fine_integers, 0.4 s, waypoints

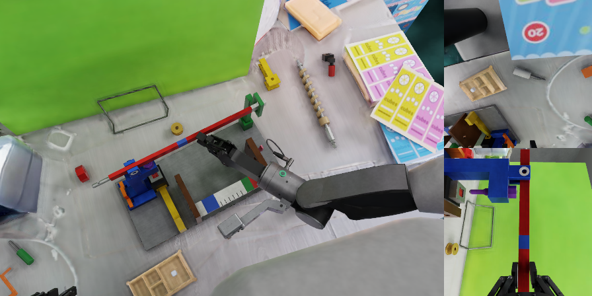R 400 7 174, 78 62 -3, 2 1 100, 16. L 205 337 166, 27 -39 -88, 31 90 -31, 32. Camera 117 64 928, 32 -11 -94, -32 -95 0
40027,666,17441,8290,17087,16675,1551,20495,33673,16589,3716,27373,-5162,3249

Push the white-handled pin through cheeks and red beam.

40027,645,17430,8304,17077,16687,0,19473,33220,14462,-306,28746,-4486,3354
